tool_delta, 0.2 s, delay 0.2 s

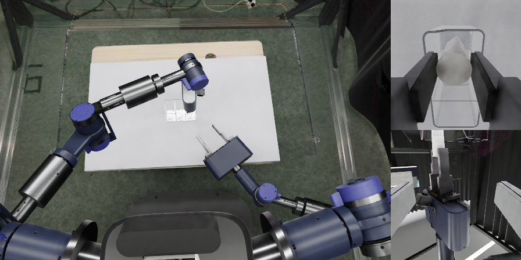R 33 1204 422, -60 4 80, -80 -1 -60, 66. L -32 1231 559, 1 100 0, 5 0 -100, 26. Camera 1360, -1 94 34, 100 1 0

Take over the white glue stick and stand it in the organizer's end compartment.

R500500500500500500499 L499500525500500500493
